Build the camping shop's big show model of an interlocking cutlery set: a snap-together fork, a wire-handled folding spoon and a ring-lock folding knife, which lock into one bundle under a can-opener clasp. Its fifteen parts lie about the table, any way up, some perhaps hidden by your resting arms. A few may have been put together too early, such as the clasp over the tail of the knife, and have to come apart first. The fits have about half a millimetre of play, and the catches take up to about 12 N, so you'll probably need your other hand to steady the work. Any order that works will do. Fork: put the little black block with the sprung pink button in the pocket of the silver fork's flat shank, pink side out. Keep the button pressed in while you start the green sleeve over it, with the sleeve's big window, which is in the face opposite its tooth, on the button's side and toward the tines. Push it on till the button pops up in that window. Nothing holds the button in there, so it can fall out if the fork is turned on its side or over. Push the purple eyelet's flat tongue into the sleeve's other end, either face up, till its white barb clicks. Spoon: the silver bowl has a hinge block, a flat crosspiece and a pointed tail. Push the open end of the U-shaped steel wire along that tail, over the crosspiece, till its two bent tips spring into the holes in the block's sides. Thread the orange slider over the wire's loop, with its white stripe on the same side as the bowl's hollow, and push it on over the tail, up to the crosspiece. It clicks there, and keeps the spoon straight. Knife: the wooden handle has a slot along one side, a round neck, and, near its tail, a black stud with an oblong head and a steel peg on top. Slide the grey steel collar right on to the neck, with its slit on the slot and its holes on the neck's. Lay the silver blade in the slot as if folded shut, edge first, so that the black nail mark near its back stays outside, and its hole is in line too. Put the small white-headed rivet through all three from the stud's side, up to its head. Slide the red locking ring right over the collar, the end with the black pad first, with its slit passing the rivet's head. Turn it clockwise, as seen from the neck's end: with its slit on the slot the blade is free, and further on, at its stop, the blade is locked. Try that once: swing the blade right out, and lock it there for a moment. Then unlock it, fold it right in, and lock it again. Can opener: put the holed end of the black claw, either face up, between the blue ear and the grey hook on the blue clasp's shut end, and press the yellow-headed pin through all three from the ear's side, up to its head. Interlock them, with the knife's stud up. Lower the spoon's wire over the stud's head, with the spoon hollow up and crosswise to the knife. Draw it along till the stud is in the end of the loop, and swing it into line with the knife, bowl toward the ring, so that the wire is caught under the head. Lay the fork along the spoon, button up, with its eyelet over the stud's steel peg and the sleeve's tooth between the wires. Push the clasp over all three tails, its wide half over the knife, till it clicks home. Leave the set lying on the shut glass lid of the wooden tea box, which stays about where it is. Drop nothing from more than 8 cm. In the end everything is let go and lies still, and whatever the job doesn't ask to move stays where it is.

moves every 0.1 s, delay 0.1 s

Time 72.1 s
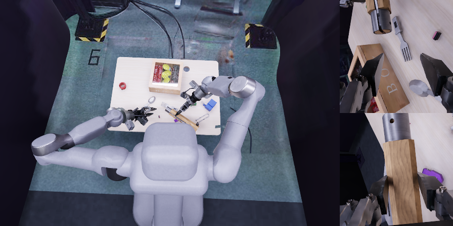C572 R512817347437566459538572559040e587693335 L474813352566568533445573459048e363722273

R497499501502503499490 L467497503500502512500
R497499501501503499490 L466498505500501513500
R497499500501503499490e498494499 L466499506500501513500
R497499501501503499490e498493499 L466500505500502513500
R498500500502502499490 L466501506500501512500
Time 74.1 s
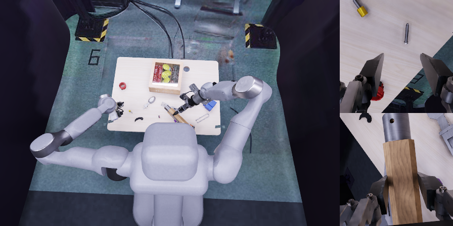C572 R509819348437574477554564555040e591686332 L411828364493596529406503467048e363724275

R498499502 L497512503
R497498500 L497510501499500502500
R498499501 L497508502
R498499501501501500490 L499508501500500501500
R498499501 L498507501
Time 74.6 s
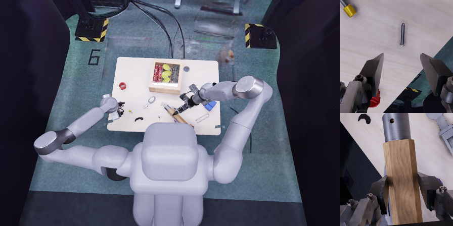C572 R508819348437575478556563554040e591686332 L410832366490595529406500467048e364728277

R498498501 L499508500499500502500
R498499502501501500490 L499507502
R498499502 L500505501
R498499501 L499502500
R498498501
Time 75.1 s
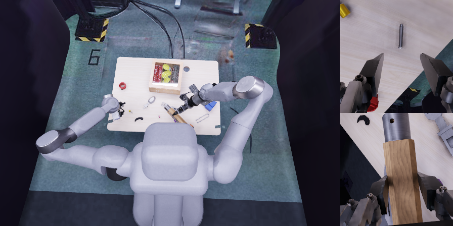C572 R508819348437575479556562554040e591686331 L410835366488595528406498467048e365729279

R498498501
R498499501
R499499502
R499499502
R499499501
R499499501
R499499501 L500505502500501500473
R499499501 L499510503499501499473
R499499501 L499508501499500499479
R499499501 L498507502500499500493
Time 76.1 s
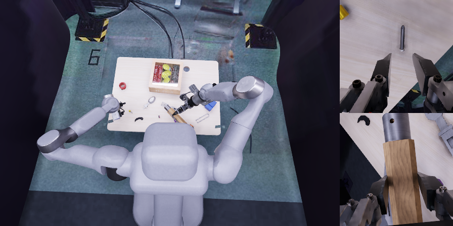C572 R508819348437575479556562554040e591686331 L410837367489596527405498467025e365730279

L499507502
L499507501
L499505501
L500505502
L499506502
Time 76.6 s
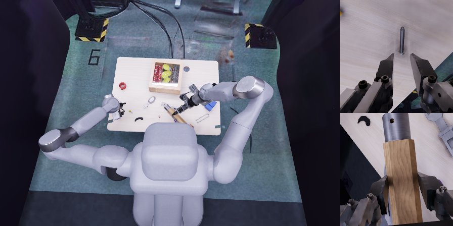C572 R508819348437575480556562554040e591685331 L409840368489595528406498467022e366732280

L499505501
L499503500
L500502500
hold
hold
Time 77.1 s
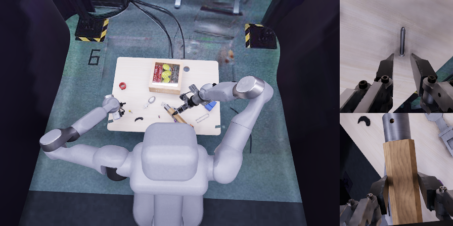C572 R508819348437575480556562554040e591685331 L409841368489595528406498467021e366732281

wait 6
L500501499499500500479
L500501499499500500479
L501501500500500500486
L500500500500500500494
L500500500500500500494
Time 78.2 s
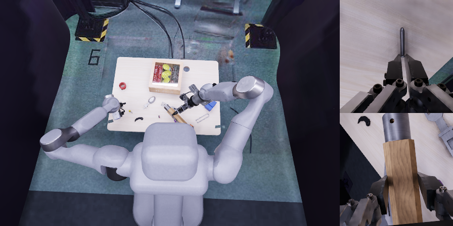C572 R508819348437575480556562554040e591685331 L409842368488595527406498467006e366732280

L501500500500500500494
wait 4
L501487500500501500494
L501474500501502500494
L514463504507507499494
L529460506511513497494
L537468503510514497494
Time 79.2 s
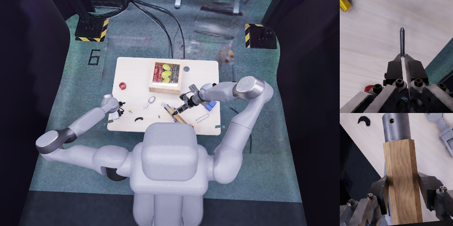C572 R508819348437575480556562554040e591685331 L414830369493593535403502476006e364728278

L534475503509511498494
L533480503508510498494
L532483502508510498494
L533484502509510498494
L532486500508510498494
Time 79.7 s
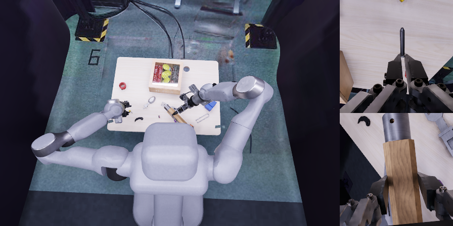C572 R508819348437575480556562554040e591685331 L431820371504586550400507496006e363725274

L532487499507510498494
L533487501508510499494e501508498
L533489501507509499494e502510499
L536488501507510497494
L535487503508510498494
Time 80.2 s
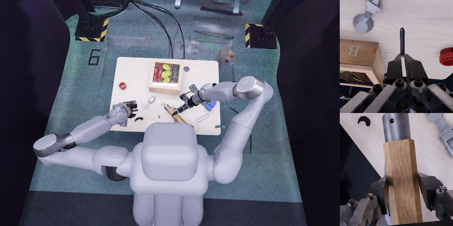C572 R508819348437575480556562554040e591685331 L446814371515579559401509513006e364728274

L533489501508509498494
L536490499508510498494
L535491500507511498494
L535491500507510498494
L532491501508509499494e505516503
